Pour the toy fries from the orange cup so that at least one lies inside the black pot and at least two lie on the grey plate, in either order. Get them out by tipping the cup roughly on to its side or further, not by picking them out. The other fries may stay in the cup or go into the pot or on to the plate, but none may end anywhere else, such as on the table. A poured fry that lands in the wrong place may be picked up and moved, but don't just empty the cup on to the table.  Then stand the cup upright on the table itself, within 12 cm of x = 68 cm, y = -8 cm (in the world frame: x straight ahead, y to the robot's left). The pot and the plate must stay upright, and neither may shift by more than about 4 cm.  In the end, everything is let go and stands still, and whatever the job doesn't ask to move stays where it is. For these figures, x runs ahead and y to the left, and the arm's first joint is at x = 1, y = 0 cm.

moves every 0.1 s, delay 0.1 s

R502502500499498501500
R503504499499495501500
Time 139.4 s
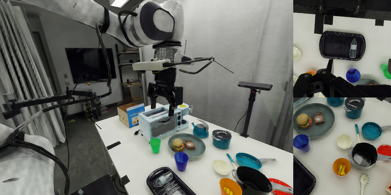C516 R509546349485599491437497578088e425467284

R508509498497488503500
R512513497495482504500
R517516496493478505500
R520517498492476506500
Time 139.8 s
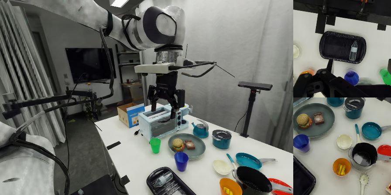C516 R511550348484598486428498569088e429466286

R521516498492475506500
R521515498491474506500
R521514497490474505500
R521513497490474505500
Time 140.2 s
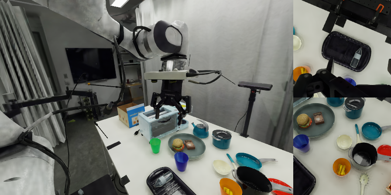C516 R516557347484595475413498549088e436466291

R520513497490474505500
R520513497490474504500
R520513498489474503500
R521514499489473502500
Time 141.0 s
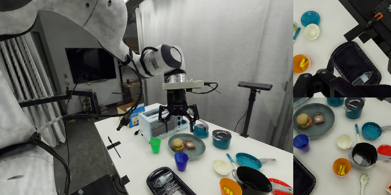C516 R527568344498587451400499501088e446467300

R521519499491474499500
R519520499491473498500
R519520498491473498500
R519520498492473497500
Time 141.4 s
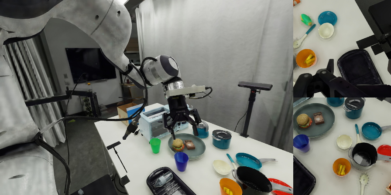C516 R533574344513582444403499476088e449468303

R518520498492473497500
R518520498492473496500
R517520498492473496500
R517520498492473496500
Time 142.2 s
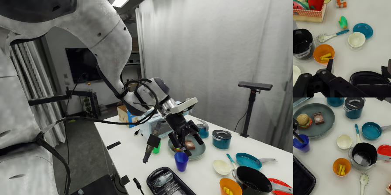C516 R544587343551569448429499429088e450469305

R518525496496476493500
R518526496497476493500
R518528497498476493500
R517530497498476493500
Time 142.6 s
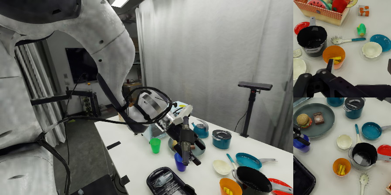C516 R550594342568561460450499413088e453469306

R517532497499477493500
R517535498499477493500
R516537499500480494500
R513537499501484496500
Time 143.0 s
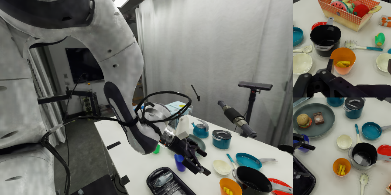C516 R555603341582553477474498404088e459472308

R511534500501487497500
R510528501502490498500
R509518501502494498500
R509513501502497498500
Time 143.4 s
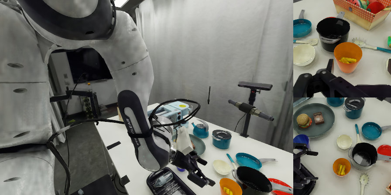C516 R557613340585552487486499401088e465475311

R509510502
R508510502
R508510501
R508510501
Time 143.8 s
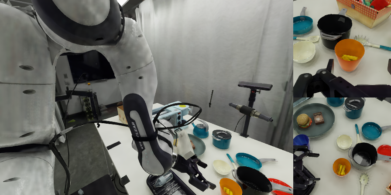C516 R557616340585551488487499401088e468477313

R508510501
R508509501
R507506501
R506503501
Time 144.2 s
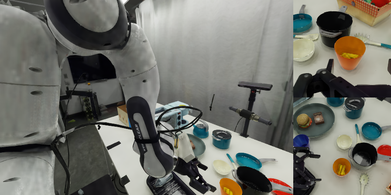C516 R558619340585551488487499401088e470478315

R506501501
R506499501
R506498501
R506498501
R505499501
R505499501
R505499501
R505499501
R505499501
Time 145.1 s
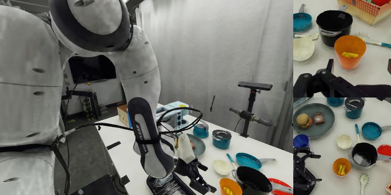C516 R558619340585551488487499401088e471479315

R505499500
R503500500
R502500499
hold
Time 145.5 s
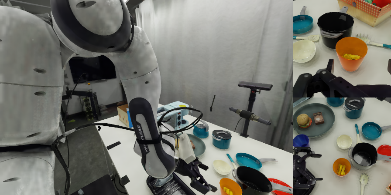C516 R559619341586550489487500401088e471479315

hold
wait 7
R503503500
R506507500
R515516500
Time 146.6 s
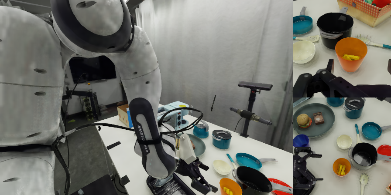C516 R560619341586550489487500401088e473480316

R522525500
R529532499
R531535499
R525529500
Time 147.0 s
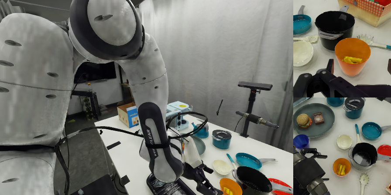C516 R567626340586550489487501401088e478484318

R523525502
R520520503
R519516503
R516514502
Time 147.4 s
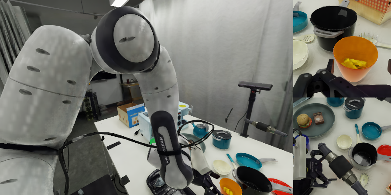C516 R573632339586550488487500401088e484490321

R513512501
R510510501
R508509501
R508508502
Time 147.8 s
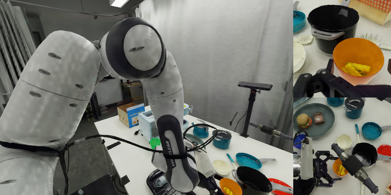C516 R577634339586549488487500401088e487493321

R508508502
R507508502
R504507502
R501505502
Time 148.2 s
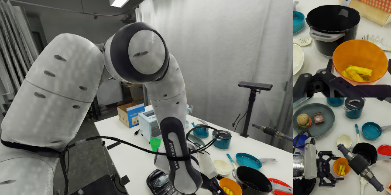C516 R579636339587549488486500401088e489495322

R500504502
R499503503
R499503502
R498503502
R498503502
R498503502
R498503502
R498503502
R498502502
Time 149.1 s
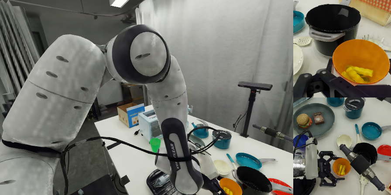C516 R579636339586549488487500401088e489496322

R499501502
hold
hold
hold
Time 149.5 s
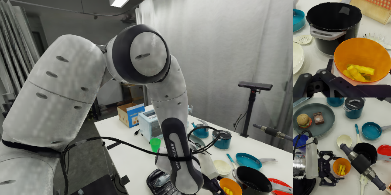C516 R579637339586550489487500401088e489496322

R500500500500499501460
R500500500500499500460
R500500499500499500460
R500500499500500500460
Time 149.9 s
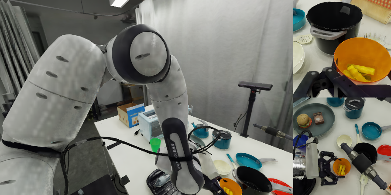C516 R579637339586550489488500401073e489496322

R499500500500500500460
R499500500500500500460
R499500500500500500460
hold
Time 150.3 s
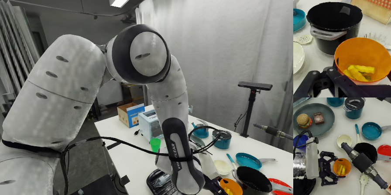C516 R579637339586550489488500401073e489495321

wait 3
R498491500
R496481500501501500490
R495461508506505500490
R494442515510510500490
R493435525515514500490
R491436532517516500490
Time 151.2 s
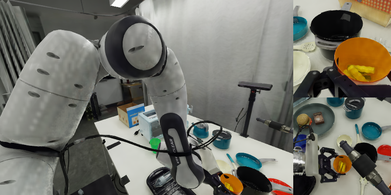C516 R581627343585552488480510403073e485491320

R490449535518517500490
R490463536518517500490
R491476536518517500490
R493484537519518499490
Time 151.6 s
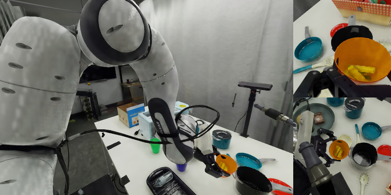C516 R579615354582554484464529411073e479485318

R495490537519519499490
R496493538519520498490
R497498538518521498490
R498502538518521497490
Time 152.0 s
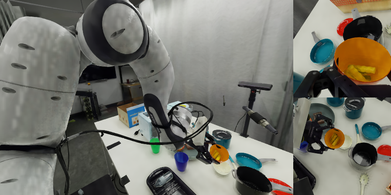C516 R578612366579558482449547428073e478485321

R498506538517521497490
R498508537517522497490
R498509537517522497490
R498509537516522496490
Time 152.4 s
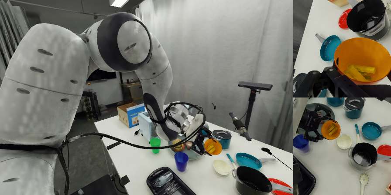C516 R577613378576561479438561450073e480489325

R498510536516522496490
R498511536516523496490
R497512535516523496490
R497512534516523496490
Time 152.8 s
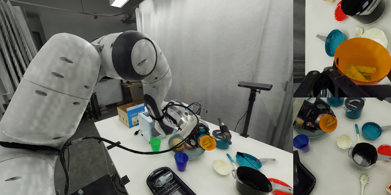C516 R577615389574563476433570477073e482495330

R497513533515523496490
R496514532515523496490
R496515530515523496490
R495516529515523495490
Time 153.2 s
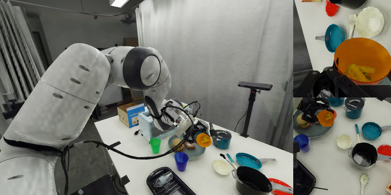C516 R577618399571565473434575505073e484502336

R495516527514523495490
R494516524513521496490
R494513518509517497490
R494512513508515497490
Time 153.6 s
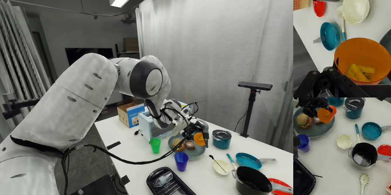C516 R577621407570566471441575529073e485508341

R494511510506514498490
R494510508505513498490
R493509507504512499490
R492508506503510499490
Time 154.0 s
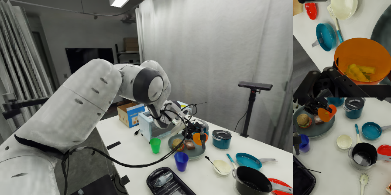C516 R578624410569567470447573542073e486512343

R492508505502510499490
R491508504502510499490
R491508503502509499490
R491506502500507500490
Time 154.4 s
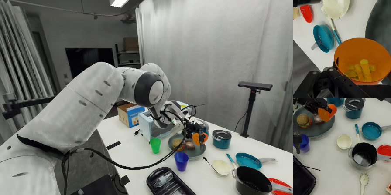C516 R578626412568567470452572550073e486515344

R492504499499506501490
R492502498497505501490
R492502497497504501490
R491502497496503501490
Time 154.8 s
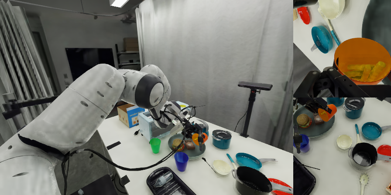C516 R578626413568567470453571553073e486516345

R491502497496503501490
R491502497496503501490
R491501497496503501490
R491501497496503501490
R491501497496503501490
R491501496496503501490
R491501496496503501490
R492501498497502501490
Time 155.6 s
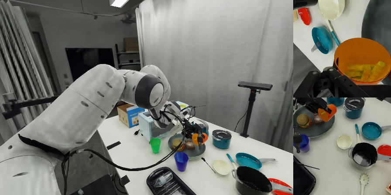C516 R577627413568567469454571553073e486517345

R494501498497502501490
R495501497497502501490
R495501497497502501490
R495501497497502501490
R495501497498502501490
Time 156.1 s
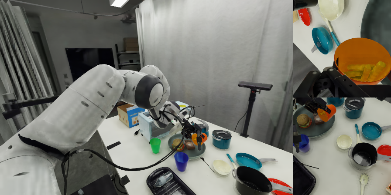C516 R577627413567567468454572553073e486517346

R495501498
R496500498
R497500498
R497500498
R497500498
R497500498
R497500498
R497500498
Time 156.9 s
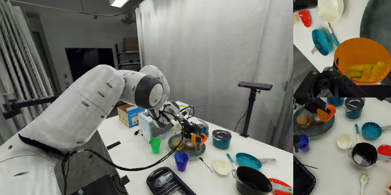C516 R576627413567567467454572553073e486517346

R498500499
hold
hold
hold
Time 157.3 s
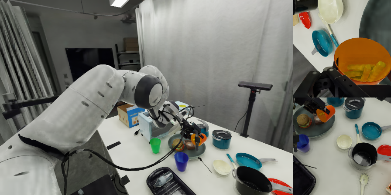C516 R575627412566567466455572553073e485517346

hold
R500501498502503499490
R500503497505506497490
R500505497508509495490
R499506496509510493490
R498506497510511492490
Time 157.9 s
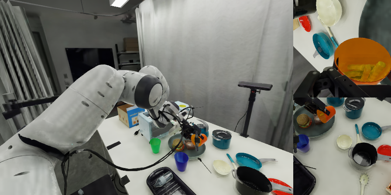C516 R575628412566567465460570559073e485517347

R497505497511511492490
R497502496511511492490
R497500496511510492490
R498499496508507494490
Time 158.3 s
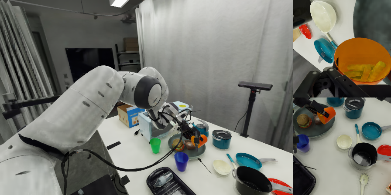C516 R575629411567565465473566570073e485518347

R498499496505504496490
R498499496503502498490
R498499496
R498499496
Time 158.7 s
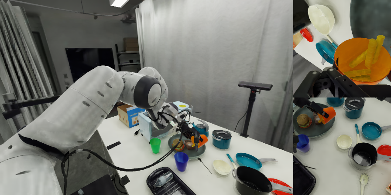C516 R575629411567565464476564573073e484518348

R498499496
R498499496
R498499497
R498498498
